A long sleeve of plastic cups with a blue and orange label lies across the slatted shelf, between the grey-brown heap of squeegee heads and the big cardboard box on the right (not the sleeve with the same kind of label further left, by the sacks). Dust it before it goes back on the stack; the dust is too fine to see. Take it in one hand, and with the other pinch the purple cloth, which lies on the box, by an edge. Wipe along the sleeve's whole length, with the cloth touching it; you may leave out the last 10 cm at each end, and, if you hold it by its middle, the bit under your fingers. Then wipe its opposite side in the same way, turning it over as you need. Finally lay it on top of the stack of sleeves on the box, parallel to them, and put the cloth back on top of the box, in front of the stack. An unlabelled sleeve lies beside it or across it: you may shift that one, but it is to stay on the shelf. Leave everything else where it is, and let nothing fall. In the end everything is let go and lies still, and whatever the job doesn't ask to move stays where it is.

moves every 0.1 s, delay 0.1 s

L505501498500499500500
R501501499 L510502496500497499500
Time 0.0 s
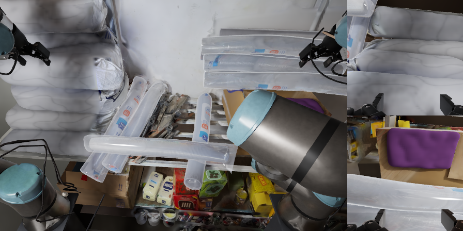C540 R625588429499589546400499499088 L365586429500588547400500500087

R501502498498500500500 L522505491499494499500
R502503497 L533508487498491498500
R503504495496500500500 L550512480497486497500
R504505495496500500500 L564515475497482496500
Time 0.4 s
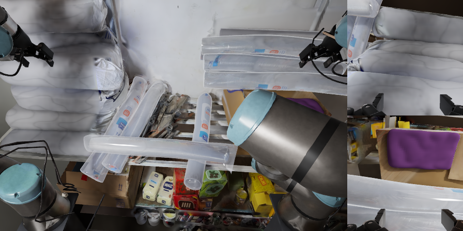C540 R625589429499589545400499499088 L370587427499589546400501496087

R504505494495501500494 L579519469496478495500
R505506493494501500494 L591521464496474495500
R505508491493501500491 L598523461496472495500
R506509490492501500490 L603523458496471494500
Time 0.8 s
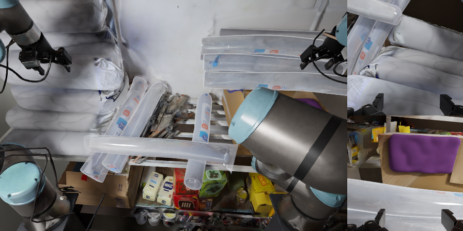C540 R626590427499591541400499499086 L388591421495590542402505478087

R507510489491501500490 L607523457496470494500
R508511488490501500494 L609524455496469494500
R509512486489501500491 L609524455496469494500
R509513485489501500493 L609525455496469494500
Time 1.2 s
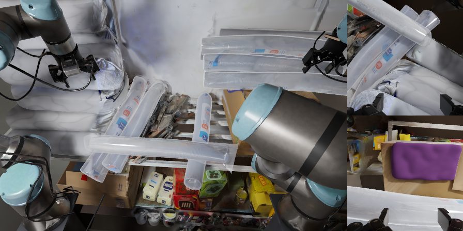C540 R628593425499594535400499500078 L413597412490592537411508455087

R510514484488501500490 L607528457495470494500
R510515483487501500492 L606530459495470494500
R511515483487501500489 L604535464495471494500
R511515483487501500491 L603539467495471494500
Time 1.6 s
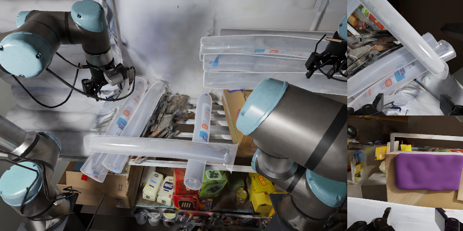C540 R630596421500597525400499501070 L439604402486594530426510434087

R510514483487501500490 L601544472495472494500
R510513484488501500492 L600548476495472494500
R509512485489501500491 L598552480495473494500
R508511487490501500493 L597554482496473494500
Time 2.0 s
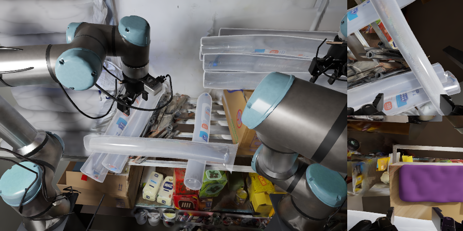C540 R633600417500599515400500502062 L463614396484596523444511418087

R508510488491501500492 L596556484496473494500
R507509489491501500494 L596557484496473494500
R506508491492501500494 L591554485496475495500
R505507492493501500500 L587552486496476495500
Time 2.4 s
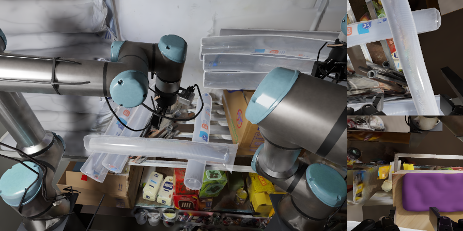C540 R635603414500600507400500503055 L486626392485597516464510407087

R504506493494501500500 L576545488496479496500
R504505494495501500500 L566540489496482496500
R503503496497500500500 L551531492497486497500
R503502497 L539523493498490497500
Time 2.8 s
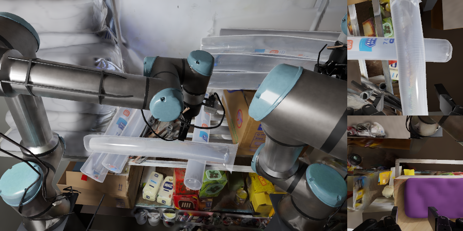C540 R636604412500600501400500504051 L505638390486598511482508402087

R502501498 L525515496499493498500
L516509497499496499500
L509505498
L505502499
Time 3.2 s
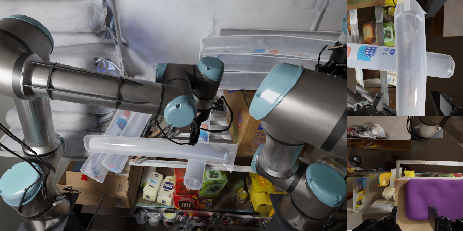C540 R636605412500600500400500504051 L512642389487599508489507401087

L503501499
L502501499
hold
hold
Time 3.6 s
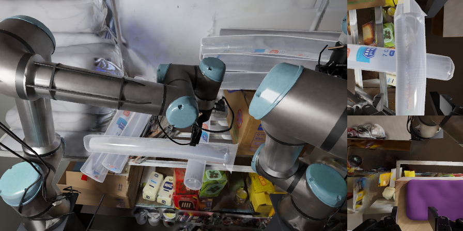C540 R636605411500600500400500504051 L513643388487599508490506401087

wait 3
L499504500
L498509500
L496521500500500499500
L494532500
L493542500500500498500
L493549501
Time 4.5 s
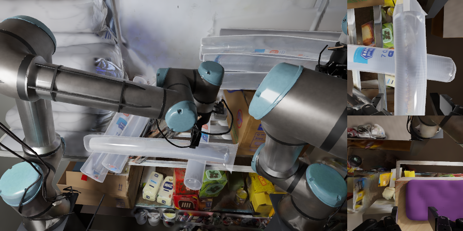C540 R636605411500600500400500504051 L512647388488599508490507401087

L493550502
L493549503
L494543504
L494538504
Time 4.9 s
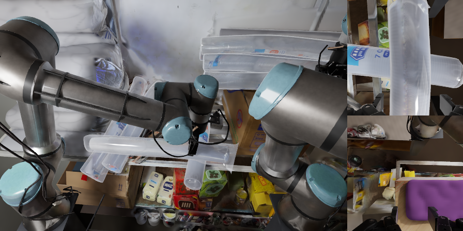C540 R636605411500600500400500504051 L511659388489599508490507401087

L495531503
L496525503
L496519502
L497514502
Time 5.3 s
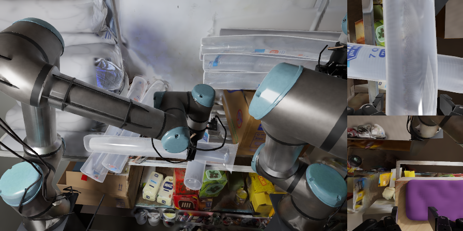C540 R636605411500600500400500504051 L510666389489599508490507401087

L497510502500500500460
L498506501500500500460
L498504501500500500460
L499502501
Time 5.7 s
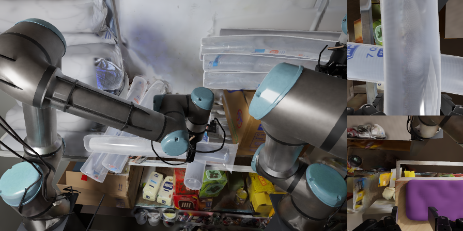C540 R636605411500600500400500504051 L510668389489599508490507401084

L499501501500500500460
L499501501500500500460
L499501501500500500460
L499501501500500500460
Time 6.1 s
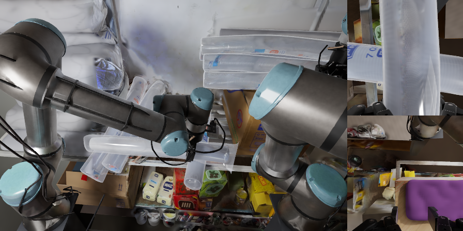C540 R636605411500600500400500504051 L510669389490599508490507401069

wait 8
L499498500500500501490
L499496500501500502490
L498492500501500504490
L498488499501500506490
L498483498501501508490
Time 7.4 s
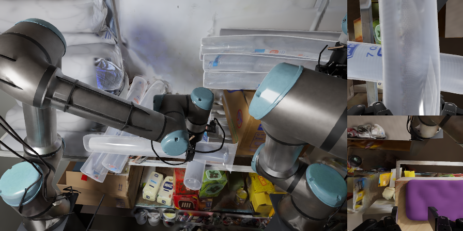C540 R636605411500600500400500504051 L509668389488599508490507401069

L498479497501501509490
L497474495501501509490
L497471493501502509490
L496468491501502508490
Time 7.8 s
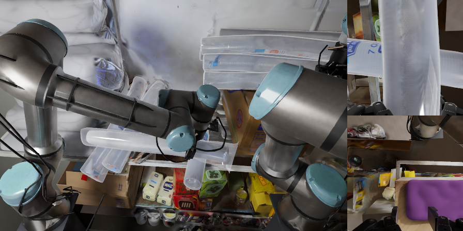C540 R636605411500600500400500504051 L508664389481598509489507401069

L496466489501502508490
L497469490501502506490
L498473491501502504490
L499481493501502503490
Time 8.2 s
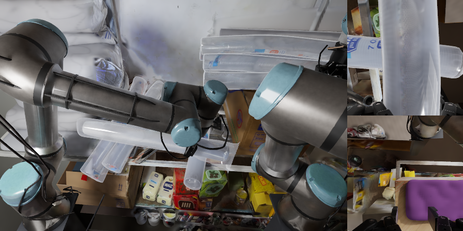C540 R636605411500600500400500504051 L507657387474596510486506401069

L500487495
L500492497
L501494498
L501495499
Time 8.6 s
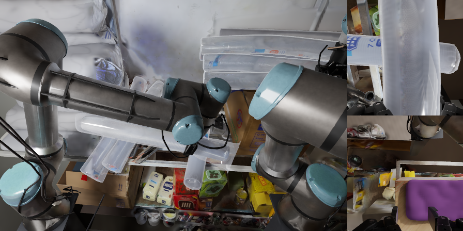C540 R636605411500600500400500504051 L507654386473596510485506401069

L501496499
L501498499
hold
hold
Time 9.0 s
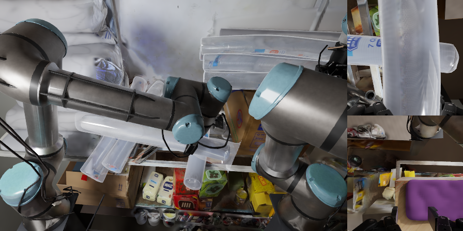C540 R636605411500600500400500504051 L507653385473596511485507401069

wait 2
L499500497500501499490
L499500493500502499490
L497499484501506499490
L496498475501510498490
L495496463502515498490
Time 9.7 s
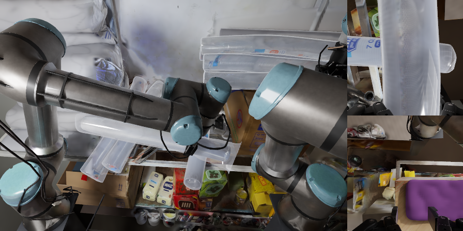C540 R636605411500600500400500504051 L507653383474596512482507402069

L494495453503519497490
L495494448504522497490
L497494445504525497490
L501495450505526496490
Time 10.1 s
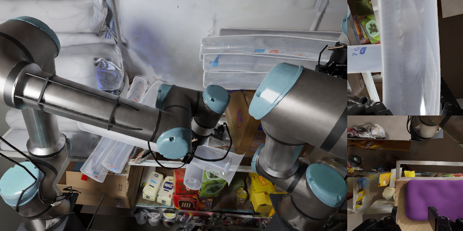C540 R636605411500600500400500504051 L506652374478596517469510405069

L505495454505527496490
L511496462505527496490
L516497469505527496490
L521498477505527497490
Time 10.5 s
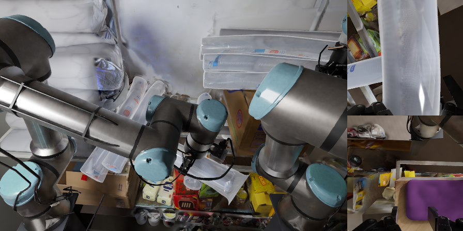C540 R636605411500600500400500504051 L508650362486596525450515415069

L524499482505527497490
L527500491504528497490
L529501498503528497490
L532503508502528497490
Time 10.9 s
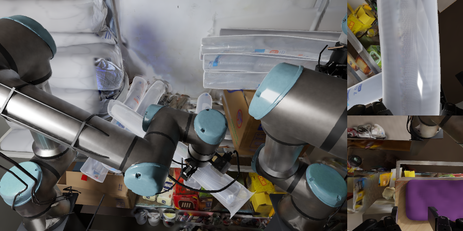C540 R636605411500600500400500504051 L513650358495595531433520429069

L534504516502528497490
L536505524501528497490
L537506530500527497490
L538507533499527497490
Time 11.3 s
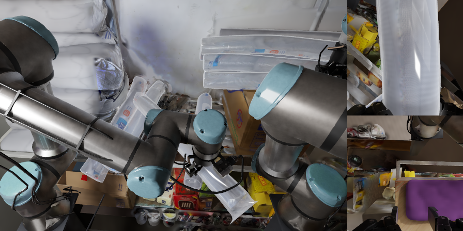C540 R636605411500600500400500504051 L521650361505595532419523447069

L538509536499527498490
L539511537498527499490
L540512539497528500490
L540515540496527501490
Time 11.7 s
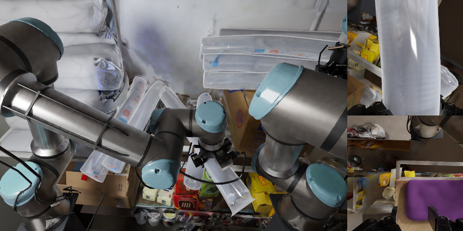C540 R636605411500600500400500504051 L530652369514595529409524466069

L540517541495527502490
L538521540495526503490
L537523539495525504490
L533527536496522505490
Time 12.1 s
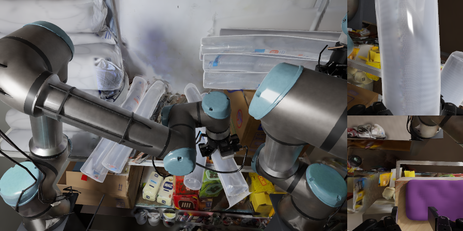C540 R636605411500600500400500504051 L540656378518596521403521486069

L530530532496520505490
L525535527497516506490
L520539522498514506490
L515542517499510506490
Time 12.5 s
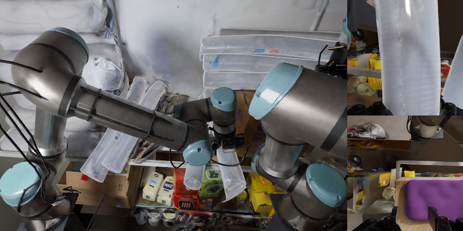C540 R636605411500600500400500504051 L547662386517597515402517502069

L510545513499508506490
L506544509499505505490
L504543506500503504490
L502539504500502503490
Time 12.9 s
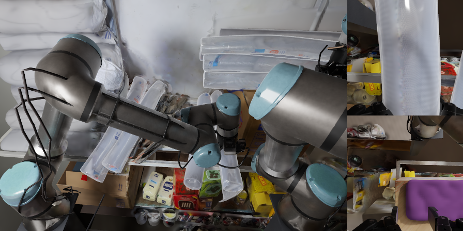C540 R636605411500600500400500504051 L550672389514598513401513509069

L501535503
L500528502
L499523502
L499517502
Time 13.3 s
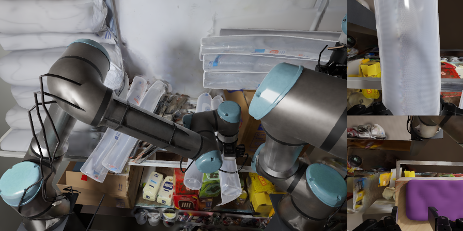C540 R636605411500600500400500504051 L551680390512598513401511511069

L499513501
L499509501
L499507501
L499505501
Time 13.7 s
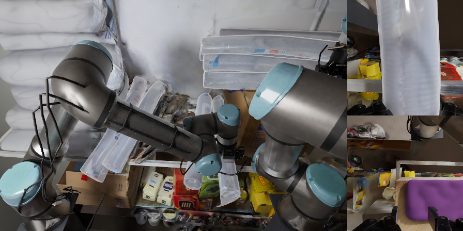C540 R636605411500600500400500504051 L551683390512598513401511511069

L499504501
L499503501
L499502501
hold
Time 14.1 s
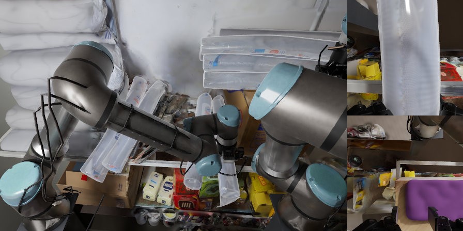C540 R636605411500600500400500504051 L551684390512598513401511511069

hold
hold
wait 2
L500499500500500500520
L500499500500500500520
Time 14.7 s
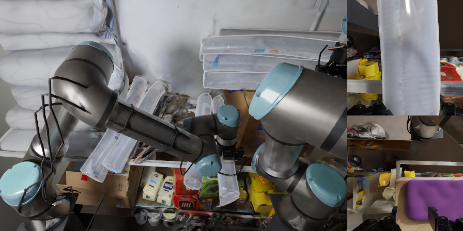C540 R636605411500600500400500504051 L550684390512598513401510511069

L500499500500500500520
L500499500500500500520
L500499500500500500520
L500499500500500500505
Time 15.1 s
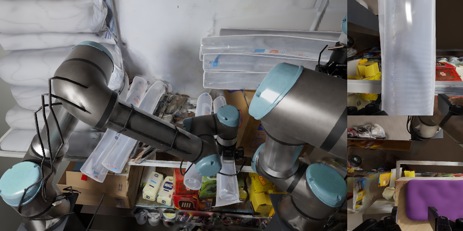C540 R636605411500600500400500504051 L550684390512598513401510511088

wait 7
L500496499
L499492499
L498480497
L496469496
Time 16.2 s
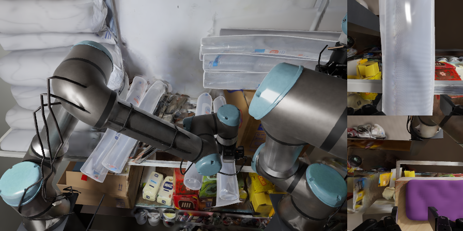C540 R636605411500600500400500504051 L550683390512598513401510511087

L495455494
L493445492
L486443488
L480443485
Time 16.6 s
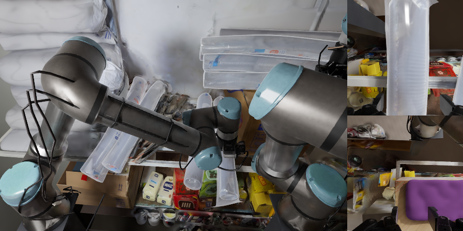C540 R636605411500600500400500504051 L549672389512598513401510511087

L464452477
L450462470
L434474463
L422483457
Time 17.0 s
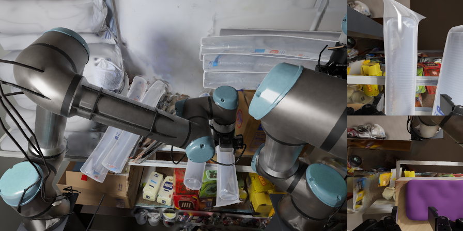C540 R636605411500600500400500504051 L542661384512598513401511511087

L419492457501500497500
L420499458501501493500
L430508465502502486500
L439515471502504480500
